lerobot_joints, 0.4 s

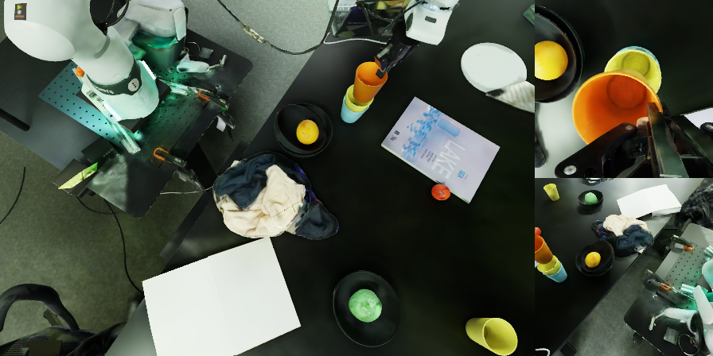R joints 34 37 2 -88 -8 118 65, 561 372 204, -4 -14 -99, 45 88 -14, 5. Camera 577 -191 835, -16 25 -95, 84 54 0
{"j1.pos": 33.8, "j2.pos": 37.4, "j3.pos": 1.6, "j4.pos": -88.1, "j5.pos": -7.5, "j6.pos": 117.8, "j7.pos": 64.9, "grip.pos": 6}

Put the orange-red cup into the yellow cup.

{"j1.pos": 33.7, "j2.pos": 39.7, "j3.pos": 1.8, "j4.pos": -84.3, "j5.pos": -5.9, "j6.pos": 115.4, "j7.pos": 64.3, "grip.pos": 0}
